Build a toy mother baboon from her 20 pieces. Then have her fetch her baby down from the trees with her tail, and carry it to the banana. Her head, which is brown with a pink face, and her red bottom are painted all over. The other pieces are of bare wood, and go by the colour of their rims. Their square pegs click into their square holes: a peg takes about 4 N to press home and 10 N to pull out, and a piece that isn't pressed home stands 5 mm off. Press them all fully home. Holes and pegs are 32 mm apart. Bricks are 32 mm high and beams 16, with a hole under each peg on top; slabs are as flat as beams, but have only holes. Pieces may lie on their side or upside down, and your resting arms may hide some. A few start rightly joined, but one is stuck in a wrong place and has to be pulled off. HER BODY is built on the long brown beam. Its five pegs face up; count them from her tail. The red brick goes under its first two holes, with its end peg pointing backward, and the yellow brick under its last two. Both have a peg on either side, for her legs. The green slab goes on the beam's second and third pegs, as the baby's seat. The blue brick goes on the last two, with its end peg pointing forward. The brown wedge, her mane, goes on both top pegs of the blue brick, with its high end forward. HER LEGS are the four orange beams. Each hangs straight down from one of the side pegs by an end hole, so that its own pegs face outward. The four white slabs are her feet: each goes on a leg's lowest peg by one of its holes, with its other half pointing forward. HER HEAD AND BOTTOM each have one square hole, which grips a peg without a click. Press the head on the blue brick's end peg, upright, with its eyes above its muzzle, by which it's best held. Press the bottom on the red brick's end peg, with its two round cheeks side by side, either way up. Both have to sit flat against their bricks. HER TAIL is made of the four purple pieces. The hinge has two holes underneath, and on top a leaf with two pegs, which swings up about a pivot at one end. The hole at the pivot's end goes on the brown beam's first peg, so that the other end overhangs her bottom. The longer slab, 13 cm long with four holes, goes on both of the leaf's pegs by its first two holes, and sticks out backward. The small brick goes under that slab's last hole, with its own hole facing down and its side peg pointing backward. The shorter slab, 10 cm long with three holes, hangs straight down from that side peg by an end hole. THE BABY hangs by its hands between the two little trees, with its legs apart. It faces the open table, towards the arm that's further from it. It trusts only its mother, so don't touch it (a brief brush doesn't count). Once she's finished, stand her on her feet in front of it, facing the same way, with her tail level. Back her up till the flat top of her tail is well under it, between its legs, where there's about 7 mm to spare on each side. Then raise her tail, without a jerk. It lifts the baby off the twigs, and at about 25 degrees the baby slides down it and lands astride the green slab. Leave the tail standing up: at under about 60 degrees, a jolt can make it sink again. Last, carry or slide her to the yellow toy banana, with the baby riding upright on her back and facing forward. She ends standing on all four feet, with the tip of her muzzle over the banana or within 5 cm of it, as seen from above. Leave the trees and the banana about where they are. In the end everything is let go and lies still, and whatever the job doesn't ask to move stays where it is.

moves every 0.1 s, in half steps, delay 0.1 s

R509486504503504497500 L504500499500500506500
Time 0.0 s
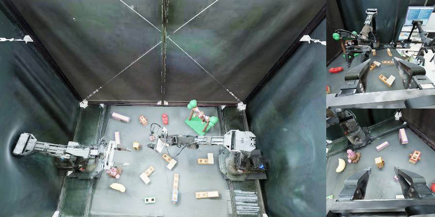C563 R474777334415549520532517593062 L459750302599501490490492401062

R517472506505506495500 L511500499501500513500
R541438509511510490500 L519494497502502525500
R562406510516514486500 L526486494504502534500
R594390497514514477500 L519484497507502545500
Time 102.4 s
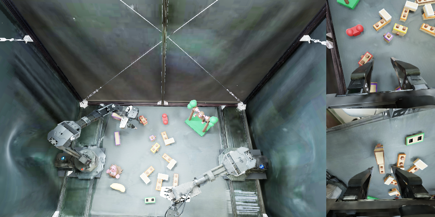C563 R519788260498600498401498517051 L460790364562576480472498404046

R509512490498492501500 L504500501
R506504491
R506500493
R506496493
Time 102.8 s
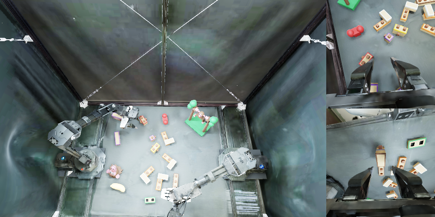C563 R519789259497600497401498515051 L460790364562576480471498404046

R506496493
R506496493
R506496493
R506496493
R505496495
R503494497
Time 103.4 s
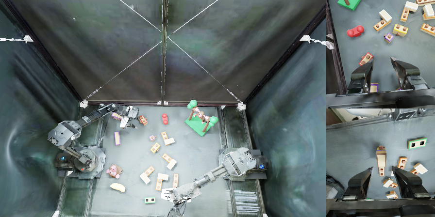C563 R520790259498600497401498515051 L460790364562576480471498404046

R501494498
hold
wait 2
R500520500
R500540500
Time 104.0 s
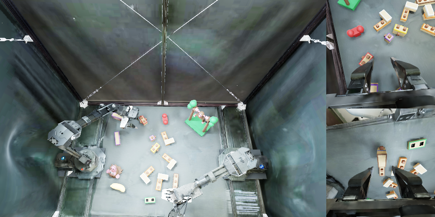C563 R520790259497600497401497515051 L460790364562576480471498404046

R498556499
R500564500
R501570498
R502572499
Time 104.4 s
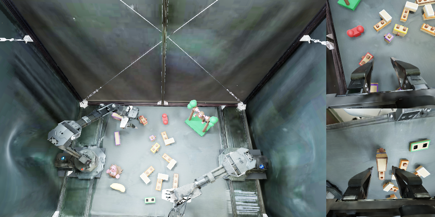C563 R519797258496600496401496514051 L460790364562576480471498404046

R502568501
R504564501
R501550502
R501538502
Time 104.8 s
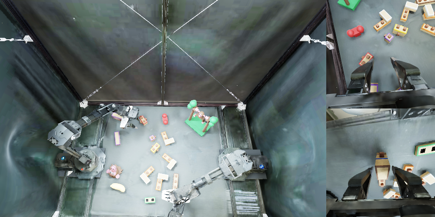C563 R519806258496600496401496514051 L460790364562576480471498404046

R503528503
R503522503
R503518503
R501516502
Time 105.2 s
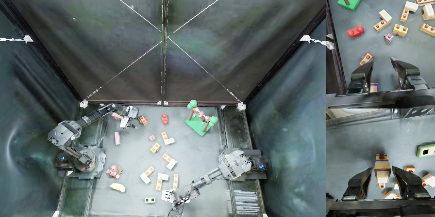C563 R519807258496600496401496514051 L460790364562576480471498404046

R501516502
R501516502
R501512502
R501508502
R499504502
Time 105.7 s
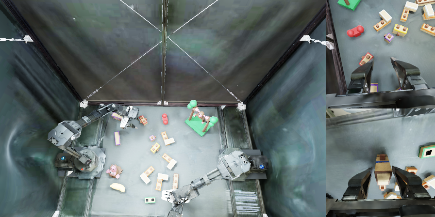C563 R520809258497600497401498514051 L460790364562576480471498404046

hold
hold
hold
hold
R500500500500500500460
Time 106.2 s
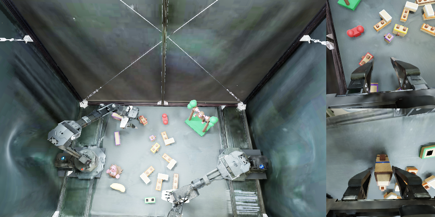C563 R520809258497600497401498514051 L460790364562576480471498404046

R500500500500500500460
R500500500500500500462
R500500500500500500469
R500500500500500500469
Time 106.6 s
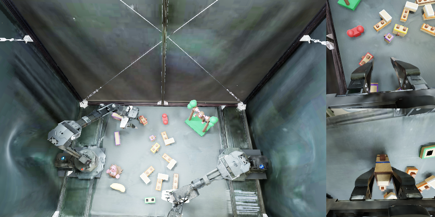C563 R520809258497600497401498514031 L460790364562576480471498404046

R500500500500500500469
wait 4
R500494500
R500488500
R498472501500504500490
R495456503499506502490
R484442506499522504490
R472430513498536506490
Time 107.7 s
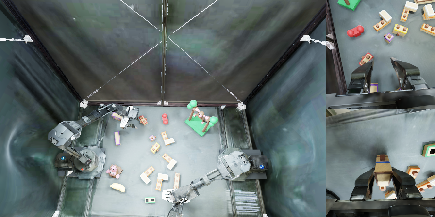C563 R521806259500600498402500519031 L460790364562576480471498404046

R460436527498556508490
R455446540498574508490
R451456547498584508490
R448462550498588506490
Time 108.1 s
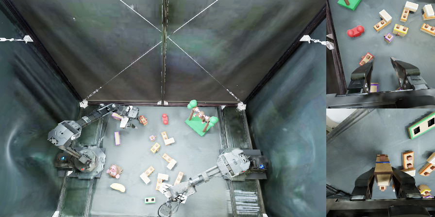C563 R515800264498600500419499558031 L460790364562576480471498404046

R450468551498588506490
R451474553499590504490
R455478554499590504490
R455478554499590504490
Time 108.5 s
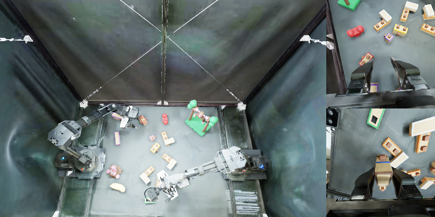C563 R506797274498600502470498595031 L460790364562576480471498404046

R456478557499590504490
R458478559499588504490
R459478564501588504490
R459476564501590504490
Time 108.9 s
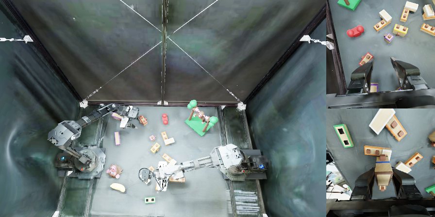C563 R500795283499600503520497598031 L460790364562576480471498404046

R462478567501590504490
R464476567501590504490
R465476571501588504490
R467476572501588504490
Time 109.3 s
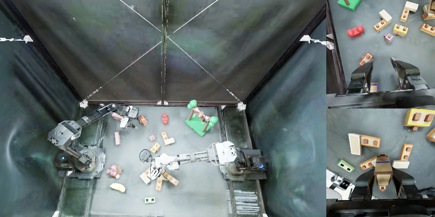C563 R494793295501600505571496571031 L460790364562576480471498404046

R471476573501590504490
R473476573501590504490
R474476576501590504490
R475476578503588505490
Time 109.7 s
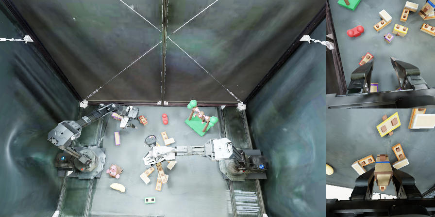C563 R490792308504600504598496520031 L460790364562576480471498404046

R481476580503588505490
R483476580503590505490
R486480579503586505490
R490486578501580502490
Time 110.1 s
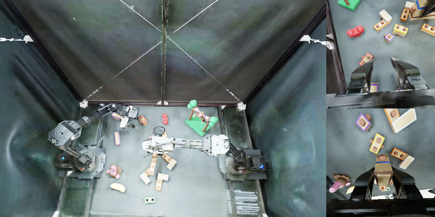C563 R488790324505600502591496458031 L460790364562576480471498404046

R492500564501564502490
R493510552503550503490
R495518534503530505490
R495522519503514505490
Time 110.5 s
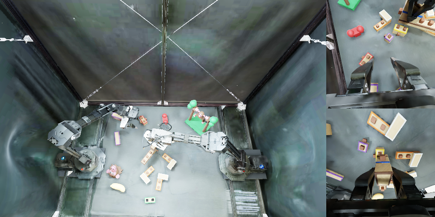C563 R487793331505600501576497435031 L460790364562576480471498404046

R499520512
R500514508
R502504509
R502498507
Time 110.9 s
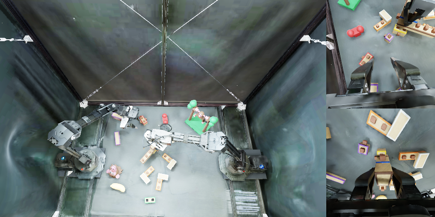C563 R487796332504600501575498434031 L460790364562576480471498404046

R502496509
R502494509
R500494508
R500494508
R500494506
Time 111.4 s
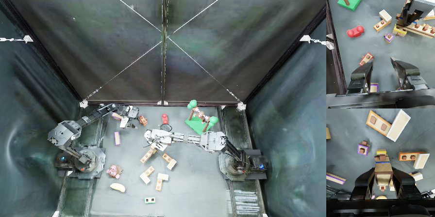C563 R487796332504600502575498434031 L460790364562576480471498404046

R501494504
R499494504
R498494501
R500494500
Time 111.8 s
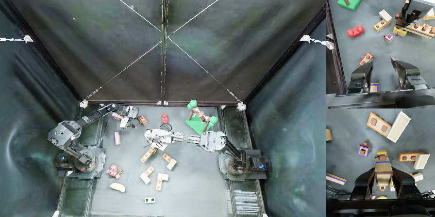C563 R487796333504600502575498434031 L460790364562576480471498404046

R500494500
R498496499
R498494499
R500494500
R498496499
R498496499
R498496499
R500496500
R500496500
R498496499
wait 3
R500502500
R499504502
R502506501
R500506500
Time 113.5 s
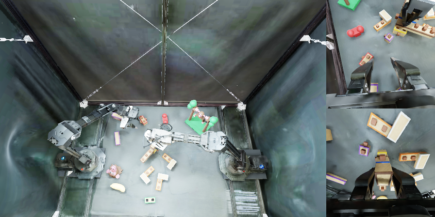C563 R487796333504600502575499433031 L460790364562576480471498404046

R502508501
R502510501
R504512501
R504512501
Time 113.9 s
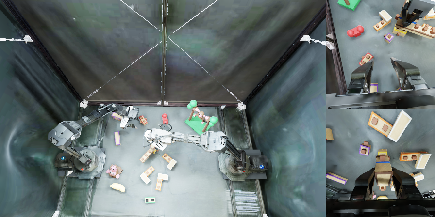C563 R487796333503600502575499433031 L460790364562576480471498404046

R504514499
R506516500
R504514499
R504516499
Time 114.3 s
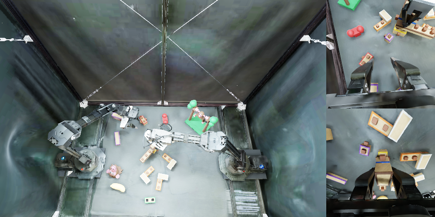C563 R487797333503600502575499433031 L460790364562576480471498404046

R506516500
R506516500
R504514499
R506512500
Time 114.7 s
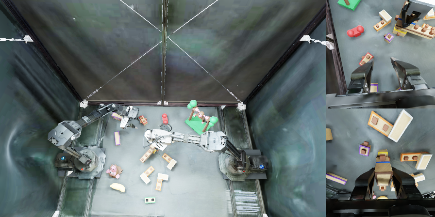C563 R487797333503600502575499433031 L460790364562576480471498404046

R506514500
R504514499
R504510501
R504510501
R502508501
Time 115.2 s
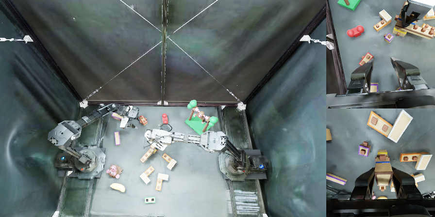C563 R487798333503600502575499433031 L460790364562576480471498404046

R502506501
R502506501
R502506501
R500506500
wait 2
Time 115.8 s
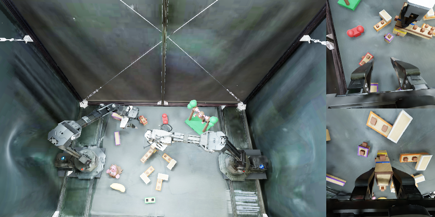C563 R487798333504600502575498433031 L460790364562576480471498404046

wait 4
R500502500
R499506502
R502514501499498498490
R505518497
R507516498
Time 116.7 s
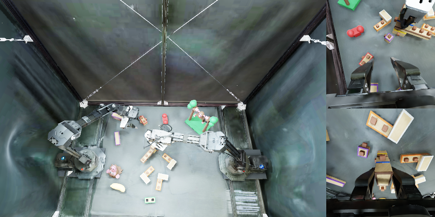C563 R487800333504600502575498434031 L460790364562576480471498404046

R509520498499500496490
R511524497498498493490
R511526497498500493490
R511530497498498493490
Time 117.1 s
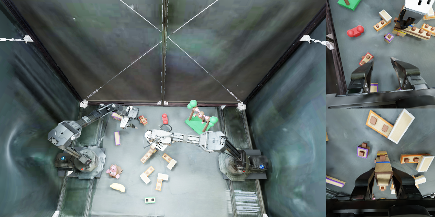C563 R487801333504600502575498434031 L460790364562576480471498404046

R511530497500500494490
R511532497500500494490
R511532497500498494490
R511532497498498491490
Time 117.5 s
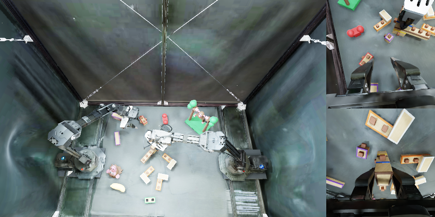C563 R487801333504600502575498434031 L460790364562576480471498404046

R511532497498500491490
R511532497498500491490
R507524498500500494490
R504516499499498496490
R502510499501498498490
R501508498
R502508499
R502508499
R502508499
R502508499
R502508499
R502508499
R502508499
R502508499
R502508499501500498516 L504502501503506505506
R502508499501500498516 L505504503506514508506
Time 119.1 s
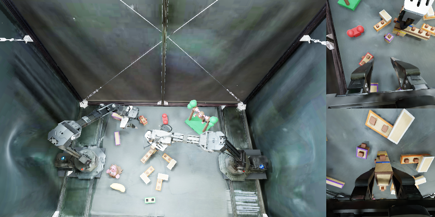C563 R487801333504600502575498434032 L460790364562576480471499404048

R502508499501500498513 L507508512512528518500
R501504498 L508514519518540525500
R501496498 L508518533524550535500
R501492498 L507520545530556543500
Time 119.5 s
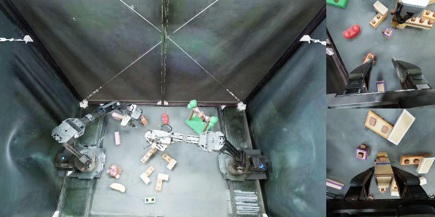C563 R488802333506600502575497434045 L461793369541588476446503416051

R501480498 L503518561535556548500
R498468499 L502514573537554549500
R494446500 L502514571534542544500
R492428500 L503516567532532537500
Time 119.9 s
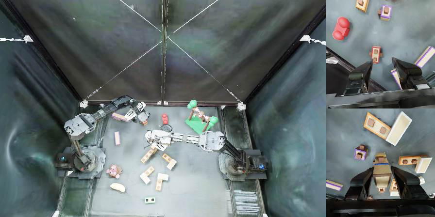C563 R489799333508600501575495434045 L461796380509599488423499437051

R492408500500500506500 L502520548523522524500
R494390500500500508500 L502522533514514516500
R505374497500500508500 L501516521509506506500
R519368492502498509500 L501510513506502502500
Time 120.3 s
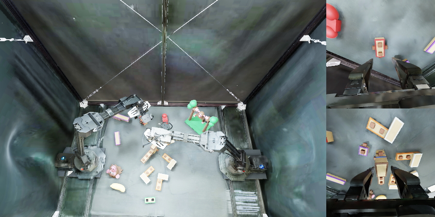C563 R490786332509600501575494434045 L461800385499600495418496443051

R531384492502498507500 L502504507
R538404489502498507500 L499502504
R535438491500498506500
R531464492
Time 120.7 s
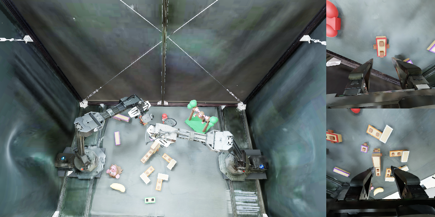C563 R495774332507600502575496434045 L461800386500600496418497443051

R518480494
R508482494
R503482497
R501482496
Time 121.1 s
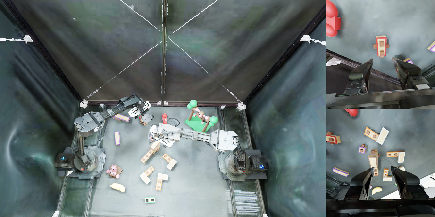C563 R497773331508600502575495434045 L461800386499600497418498443051

R501482498
R501482498
R501486498
R500492500
